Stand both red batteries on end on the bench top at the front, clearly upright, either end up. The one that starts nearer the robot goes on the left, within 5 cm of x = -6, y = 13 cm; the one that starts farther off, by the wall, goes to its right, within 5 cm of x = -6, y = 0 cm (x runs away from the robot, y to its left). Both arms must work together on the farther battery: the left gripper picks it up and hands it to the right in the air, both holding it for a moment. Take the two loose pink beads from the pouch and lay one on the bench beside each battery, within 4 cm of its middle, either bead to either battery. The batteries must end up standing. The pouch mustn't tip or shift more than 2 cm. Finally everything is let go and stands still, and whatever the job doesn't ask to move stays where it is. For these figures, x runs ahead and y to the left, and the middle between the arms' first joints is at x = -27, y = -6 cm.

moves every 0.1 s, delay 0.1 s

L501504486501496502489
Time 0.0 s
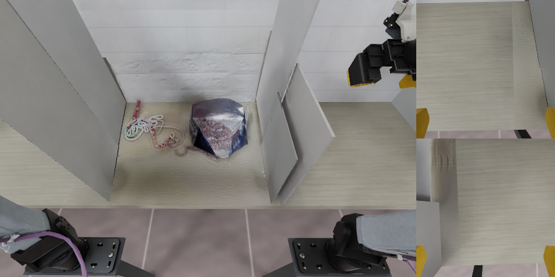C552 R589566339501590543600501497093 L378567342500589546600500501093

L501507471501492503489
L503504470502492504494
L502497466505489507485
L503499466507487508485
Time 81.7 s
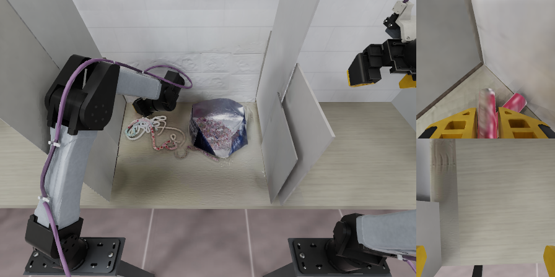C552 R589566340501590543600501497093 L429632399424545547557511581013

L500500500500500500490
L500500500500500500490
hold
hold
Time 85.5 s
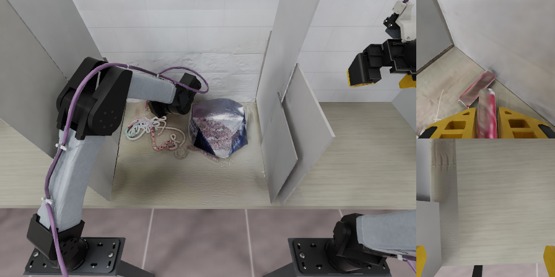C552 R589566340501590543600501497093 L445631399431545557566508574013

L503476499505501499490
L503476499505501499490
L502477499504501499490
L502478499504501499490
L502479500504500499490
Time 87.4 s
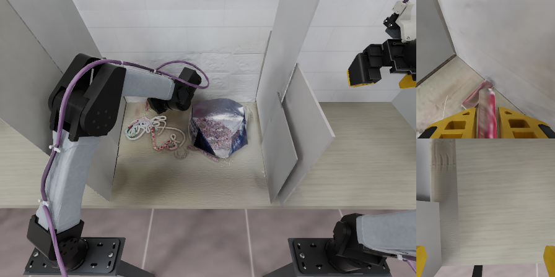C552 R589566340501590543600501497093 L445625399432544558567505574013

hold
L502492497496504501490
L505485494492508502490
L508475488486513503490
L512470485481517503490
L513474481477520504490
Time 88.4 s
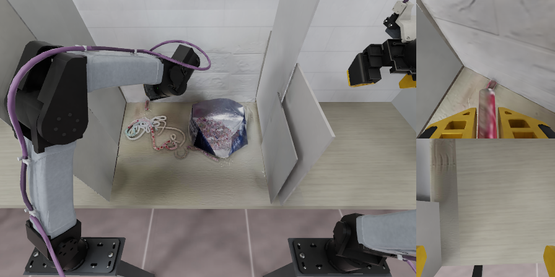C552 R589566340501590543600501497093 L450607391444555562582524552013

L515504470472524506490
L516506470473524506490
L516508468473524506490
L515509467474525506490
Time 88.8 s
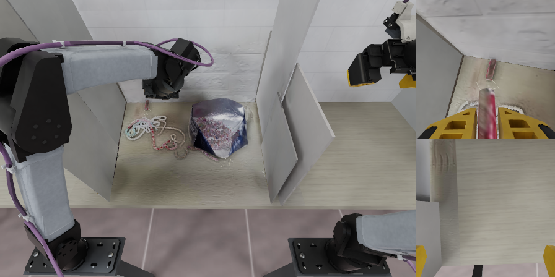C552 R589566340501590543600501497093 L454604384452564560588536531013

L515510466474524505490
L514510465474524505490
L514510464475524505490
L513510463475525504490
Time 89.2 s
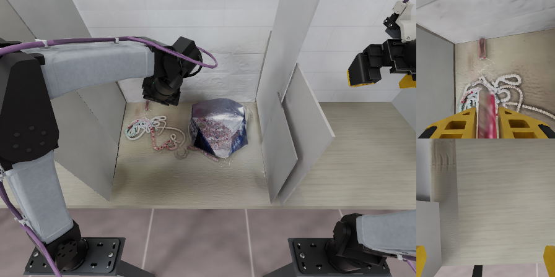C552 R589566340501590543600501497093 L458604375460573556589545505013

L512510461475525504490
L510512461474524504490
L508515460474524505490
L505519459473523505490
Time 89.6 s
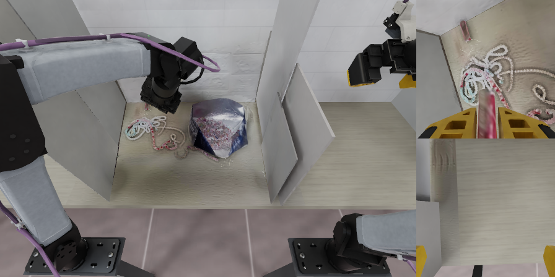C552 R589566340501590543600501497093 L461604364468582547584548475013

L503521458473523505490
L501522458473523505490
L500523458473523505490
L498525458473522505490
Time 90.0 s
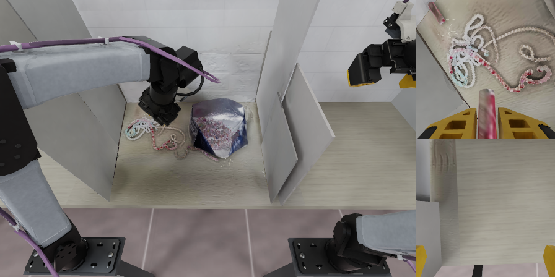C552 R589566340501590543600501497093 L461608355470588536575546452013

L497526458473521505490
L494528457472521505490
L493528457472520504490
L491527455471520504490
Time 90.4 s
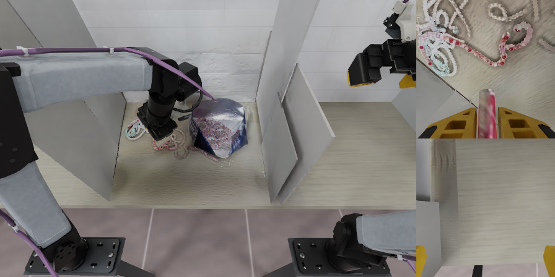C552 R589566340501590543600501497093 L458615343468592521560537429013

L492524457472519503490
L495518465477515501490
L495515468479512501490
L495514470480510501490
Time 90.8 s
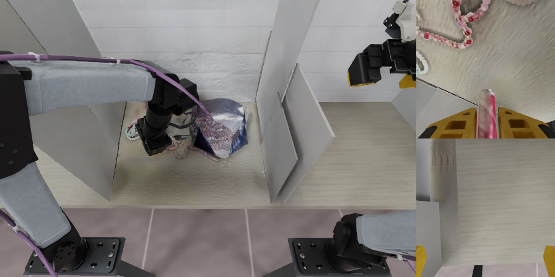C552 R589566340501590543600501497093 L456620335466594509547526416013

L494515470480509501490
L495512474483507501490
L495513477484505502490
L496513478484503502490
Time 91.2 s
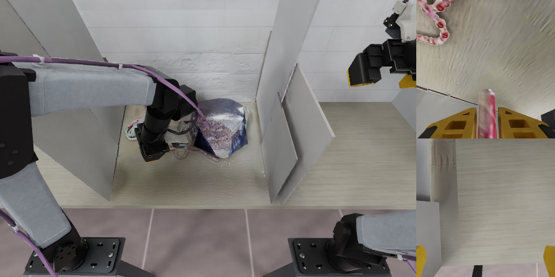C552 R589566340501590543600501497093 L454622332465593504542520412013

L495515478484503503490
L495515479484502503490
L494517479484502504490
L494519478483501505490
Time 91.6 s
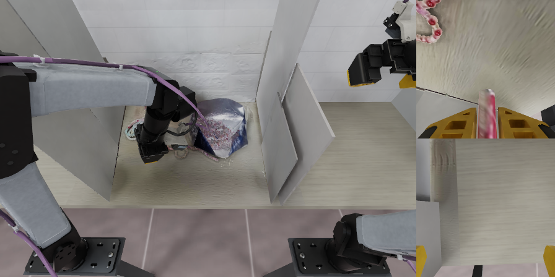C552 R589566340501590543600501497093 L454622331464593502541518410013

L493522478482501506490
L494520478483501506490
L495517479484501505490
L495514481486501503490
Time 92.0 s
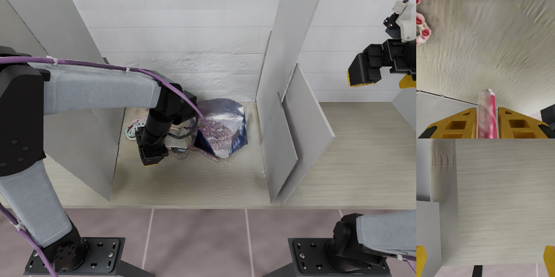C552 R589566340501590543600501497093 L453624330461592499540515410013

L495513481486500503490
L496513482487500503490
L496513482487500503490
L496513482487500503490
L496513482487500503490
L496513482487500503490
L496511484488501502490
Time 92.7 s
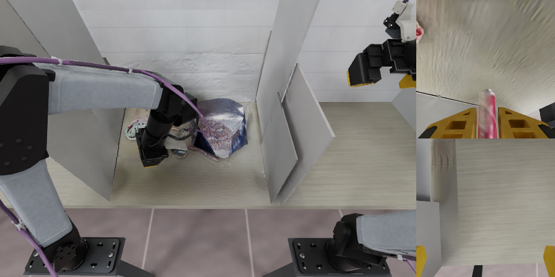C552 R589566340501590543600501497093 L453625328460592496540513409013

L497506489492501501490
L499501494496501500490
L499500497
L499500497
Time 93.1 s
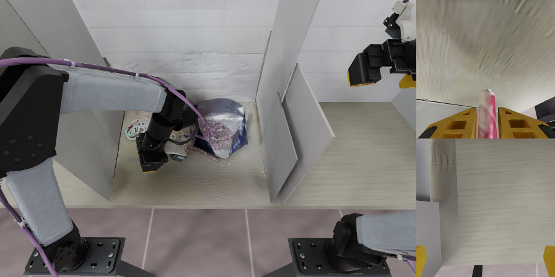C552 R589566340501590543600501497093 L452627325459590489539507408013

L499500497
L499500497
L499500498
L499500498
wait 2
L499502498498500501490
L499504498497500502490
L498507497496500502490
L498508497496500503490
L499508498496500502490
L498508498496500503490
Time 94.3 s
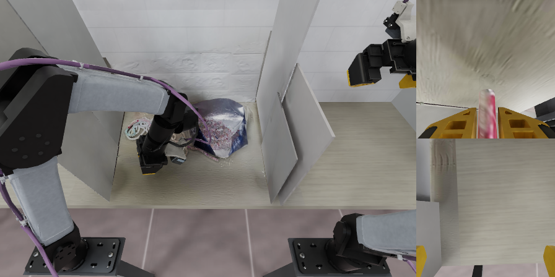C552 R589566340501590543600501497093 L451629324456589487539505408013

L498508498496500503490
L498507498497500503490
L498507498497500502490
L498507498497500502490
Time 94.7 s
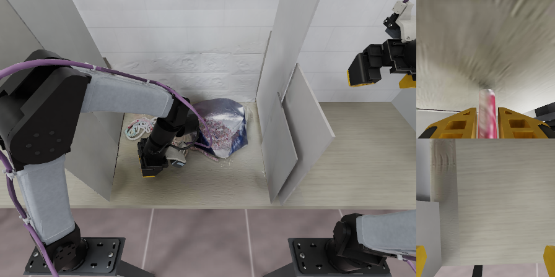C552 R589566340501590543600501497093 L451632324454587483538503408013

L498508498496500503490
L498509497496500503490
L500500500500500500490
L500500500500500500490
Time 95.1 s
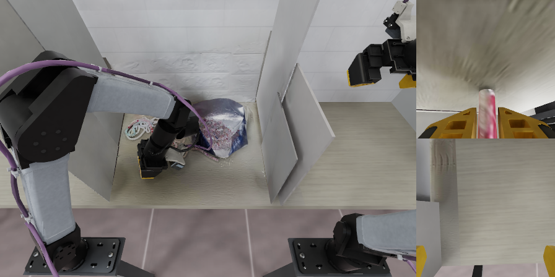C552 R589566340501590543600501497093 L450632323452585481538501408013

hold
hold
L501500501500500500514
L501500501500500500508
L501500501500500500505
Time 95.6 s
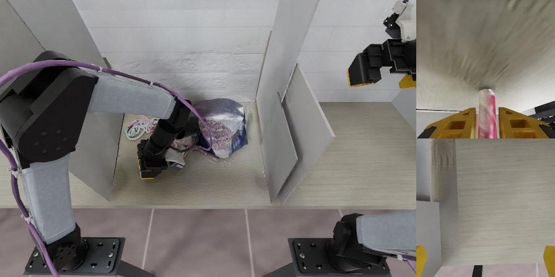C552 R589566340501590543600501497093 L450632323451585481538501408018

hold
hold
hold
hold
L501500501500500499517
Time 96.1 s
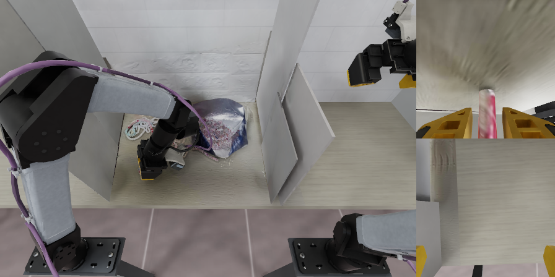C552 R589566340501590543600501497093 L450632323451585481538501408020

L501500501500500499517
L501500501501500499510
hold
hold
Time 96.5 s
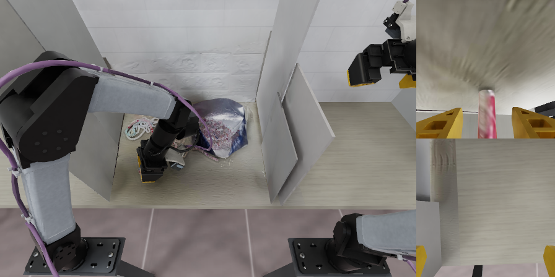C552 R589566340501590543600501497093 L450632323451585481538501407036

hold
L502493503504500497500
L504485505506500494500
L507469508513500489500
L510452511519500483500
L512455517521497485500
L511468521519494489500
L513482527519490493500
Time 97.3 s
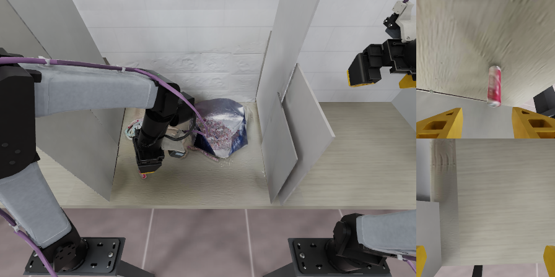C552 R589566340501590543600501497093 L452621326463593494539510408036

L515484534521486494500
L517480542526483493500
L518478547529482492500
L517479548529481491500
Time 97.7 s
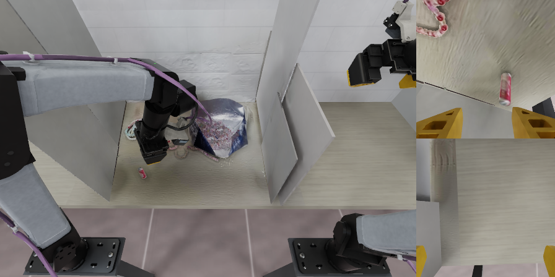C552 R589566340501590543600501497093 L456617332467594503548520415036

L516478549529480491500
L514478550529480491500
L512478552530479491500
L509481552529478491500
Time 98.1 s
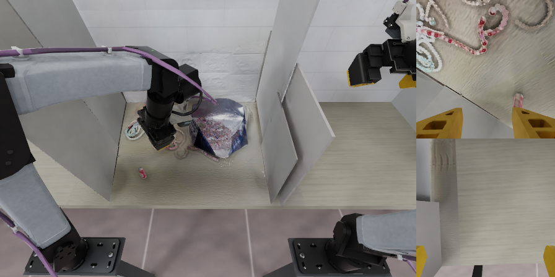C552 R589566340501590543600501497093 L460612341471594518561533428036

L508482553529477491500
L506483554529476491500
L504483554530476491500
L502484554530476491500
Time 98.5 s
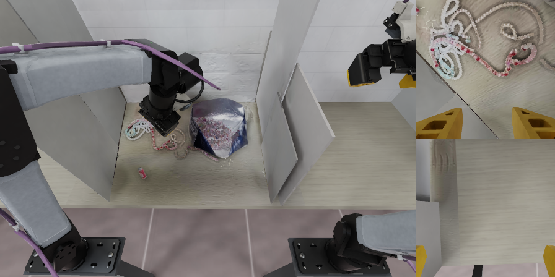C552 R589566340501590543600501497093 L461609351471591530574541447036

L500485554530476491500
L498486555531475491500
L496487555531475491500
L494487554532475492500
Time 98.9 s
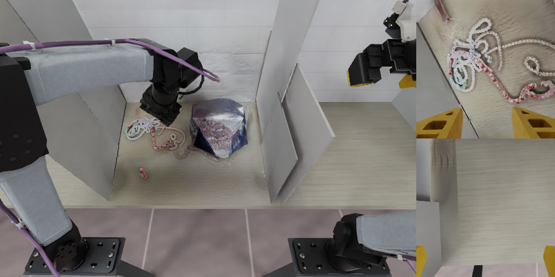C552 R589566340501590543600501497093 L460609360467586540583546469036

L493487554532475492500
L492487554533475491500
L491486554533475491500
L490487553534476490500
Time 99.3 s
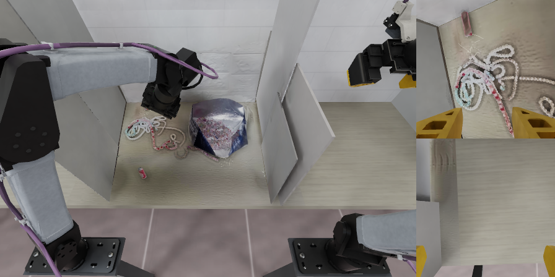C552 R589566340501590543600501497093 L457611370461579547588547494036

L489488552534476490500
L488492552535477489500
L485497551535478489500
L483508548534481489500
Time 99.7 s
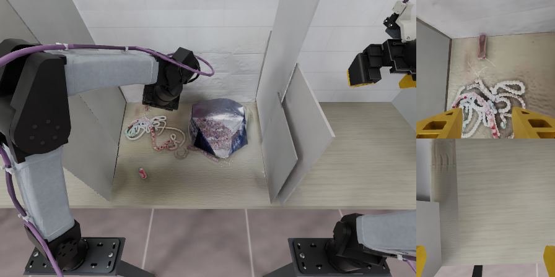C552 R589566340501590543600501497093 L454613382455569556589539523036

L481517545532484490500
L485515540529487491500
L484514538530489491500
L483510536531491490500
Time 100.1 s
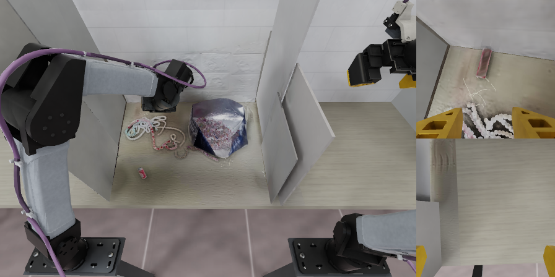C552 R589566340501590543600501497093 L449622388452563561588532535036

L484506531529492491500
L483500533526492492500
L485492533524492493500
L484488532522492494500
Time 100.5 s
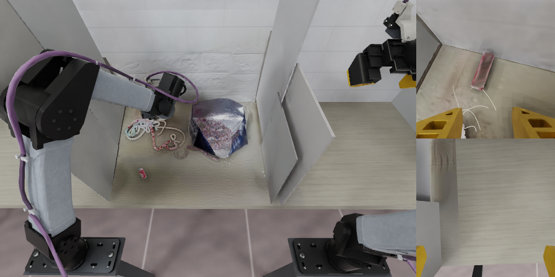C552 R589566340501590543600501497093 L444631393453557567588521544036

L485488526519492496500
L486490521517493497500
L487490518515493498500
L487490517514494498500
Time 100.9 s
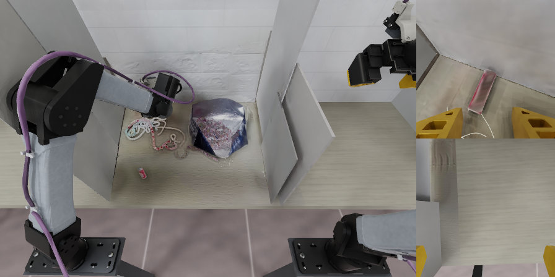C552 R589566340501590543600501497093 L441631398452553570587514548036

L485490517514493498500
L485490517514493498500
L485490516513493498500
L488489515512494499500
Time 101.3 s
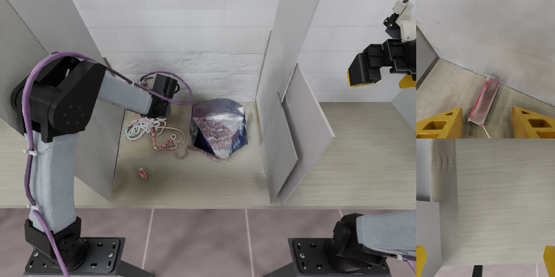C552 R589566340501590543600501497093 L439633400451551571586511550036

L490487513512495499500
L492485513512495499500
L493484512512495499500
L492485511511495499500
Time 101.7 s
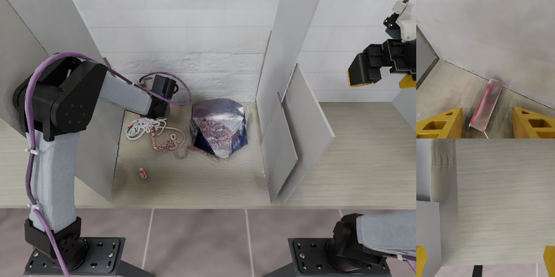C552 R589566340501590543600501497093 L438633400451551571585511551036

L492485511511495499500
L492486511511495499500
L492485511511495499500
L492486511511495499500
L492486511511495499500
L492485511511495499500
L492486511511495499500
L492486511511495499500
L492486511511495499500
L492486511511495499500
L492486511511495499500
L494487510510496499500
L497489508508497499500
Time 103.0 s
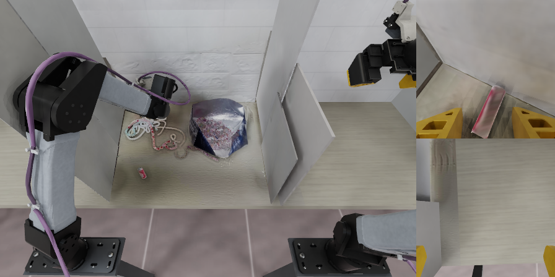C552 R589566340501590543600501497093 L437632401449548571584509554036

L500491506506499499500
L501493505505499499500
L501494505505500498500
L502494505504500498500
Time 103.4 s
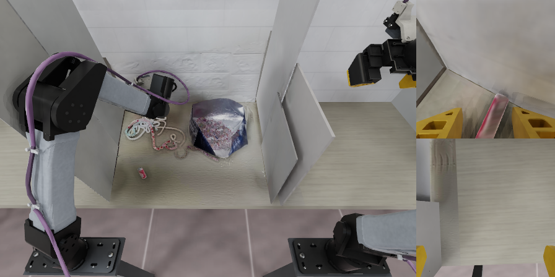C552 R589566340501590543600501497093 L436631402448546572583508555036

L502495505504500498500
L502495504504500499500
L502495504504500499500
L501495504504500499500
L502495504504500498500
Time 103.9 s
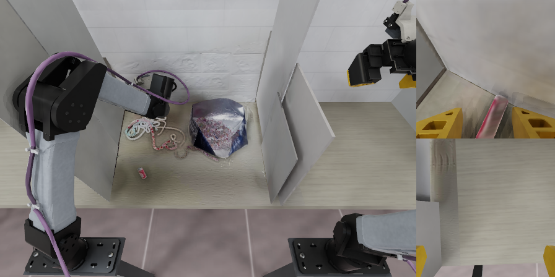C552 R589566340501590543600501497093 L436631402448546572583508555036

L502496504503500498500
L501498503503500499500
L501501503
L501503503502500499500
L501504502
L501504502501500499500
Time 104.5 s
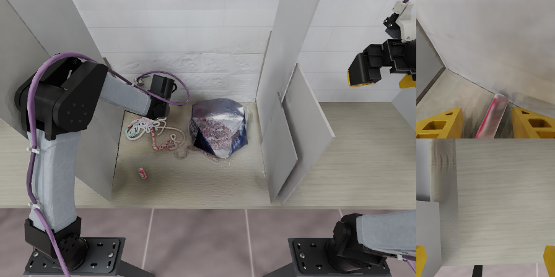C552 R589566340501590543600501497093 L436632402447546572583508555036

L501503502
L501504502501500499500
L501505502
L501505502501500499500
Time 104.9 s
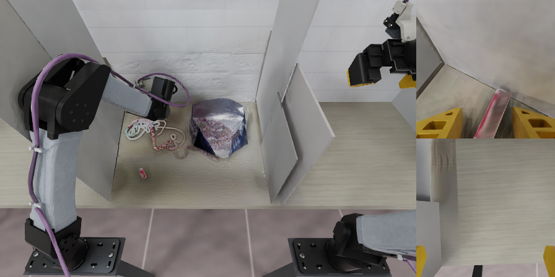C552 R589566340501590543600501497093 L436634402447547571583510555036

L501505502
L501504502501500499500
L501506502
L501508501500500500500
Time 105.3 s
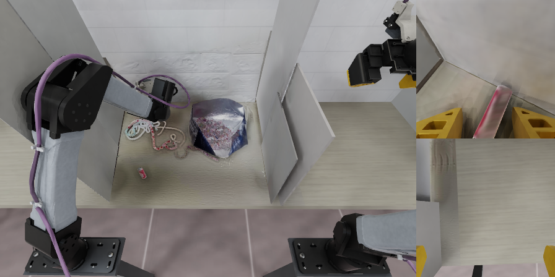C552 R589566340501590543600501497093 L436635402447547571583510555036

L501510500
L500500500
L500500500500500500500
hold
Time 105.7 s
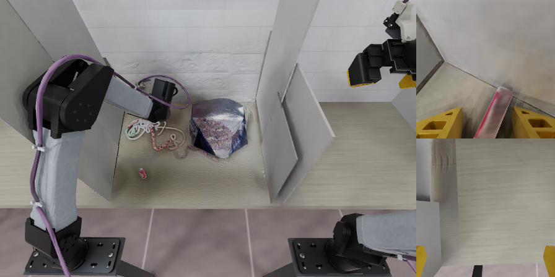C552 R589566340501590543600501497093 L435635402446546571582510556036

hold
L500502499499500500495
L500504497497501500495
L499505496496501501494
L499506495495501501494
L498507494494501502494
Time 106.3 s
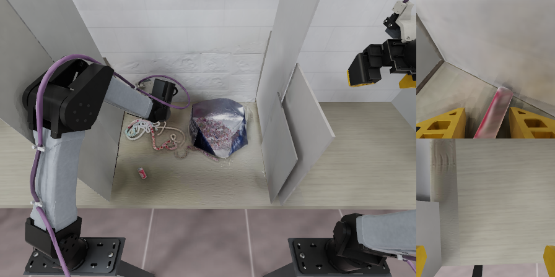C552 R589566340501590543600501497093 L435635402446546571582510556029

L498509493493501502494
L498508493494501502494
L499508493494501502494
L499507494495501501494
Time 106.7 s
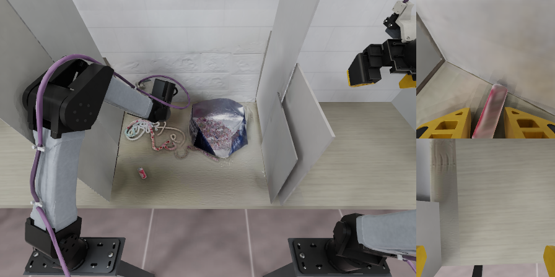C552 R589566340501590543600501497093 L435635402446546570582511556022

L499507494495501501494
L499507494495501501494
L499508494495501501495
L499508494494501501500
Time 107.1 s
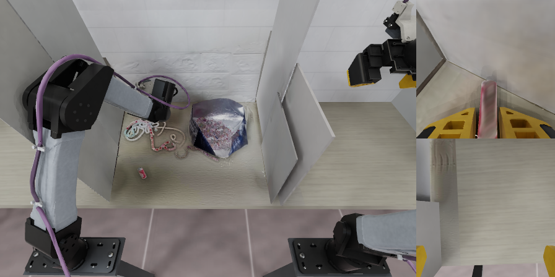C552 R589566340501590543600501497093 L435635401445546570582511556014

L499508494494501501500
L499507494495501501500
L500507495495501501495
L500507495495501501507
L500507495495501501500
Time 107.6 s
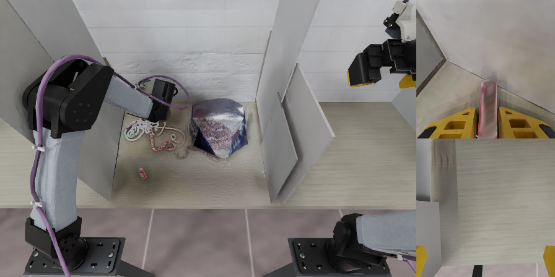C552 R589566340501590543600501497093 L435635401445546570582511556013

L500507495495501501500
L500507495495501501500
L499507495495501501500
L499507495495501501500
L500507495496501501500
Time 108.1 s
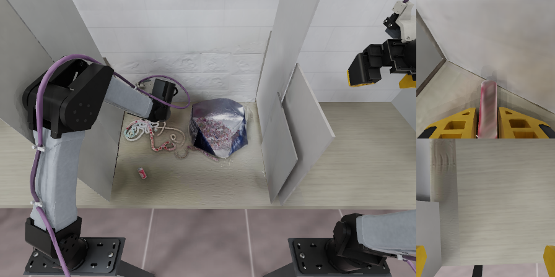C552 R589566340501590543600501497093 L435635401445546570582512556013

L500507495496501500500
L500506495496501500500
L498501495497500501500
L497496494497500502500
L496491494498499502500
L495486493498498503500
L494481493499498503500
L494476494500497503500
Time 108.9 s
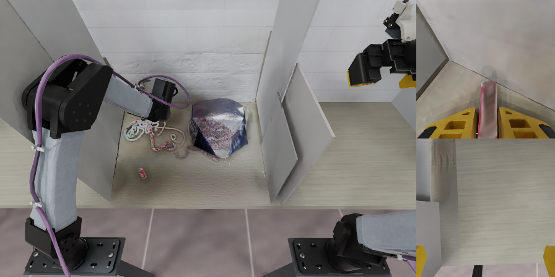C552 R589566340501590543600501497093 L434635400444547569581514557013

L496477497502498502500
L497477499503498501500
L499478502505499499500
L500477503505499499500
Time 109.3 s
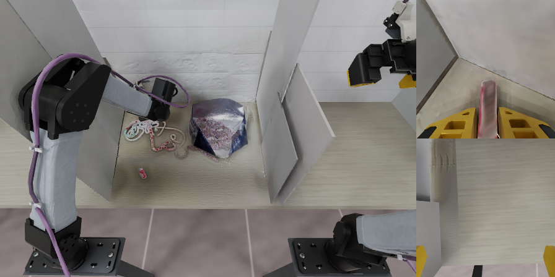C552 R589566340501590543600501497093 L433635398442548566580519557013

L500478503506499499500
L500478503506499499500
L500478504506499499500
L500478504506499499500
L500478503506499499500
L500478504506499499500
L500478504506499498500
L500478504506499498500
L501478504506499498500
L500478504506499499500
L500478504506499499500
L500478504506499498500
L500478504506499498500
L500478504506499498500
L500478504506499498500
L500478504506499499500
L501479504506499498500
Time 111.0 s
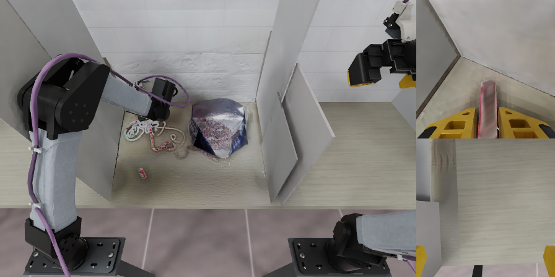C552 R589566340501590543600501497093 L433635398441548565580520557013

L501480505507499498500
L501482505507499498500
L501483505506499498500
L501483505507499498500
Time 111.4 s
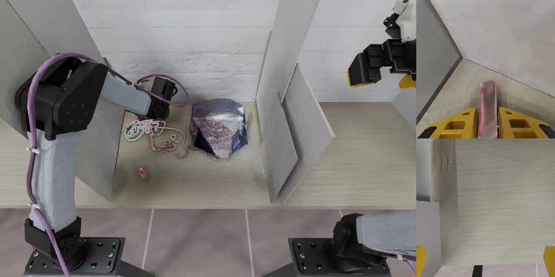C552 R589566340501590543600501497093 L433634398441548565580520557013

L510471505508501498490
L519458506509503497490
L519458506509503497491
L528456504507505495495
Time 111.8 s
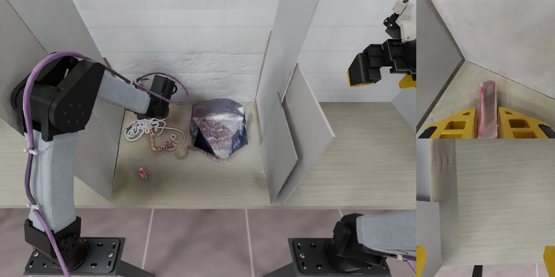C552 R589566340501590543600501497093 L433631397442548566580520556013

L536457502504507494495
L542456501502509492495
L535462502503507492490
L535463498503508490490
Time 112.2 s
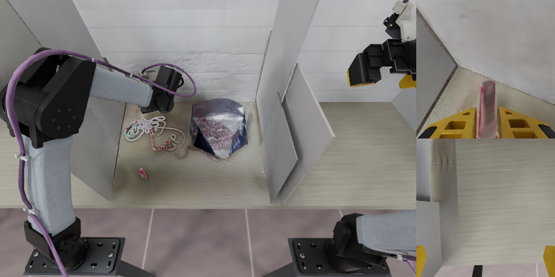C552 R589566340501590543600501497093 L442622396447550569584520550013

L536466493501509489490
L542464490499512487490
L536466495502509488490
L538465493503512487490
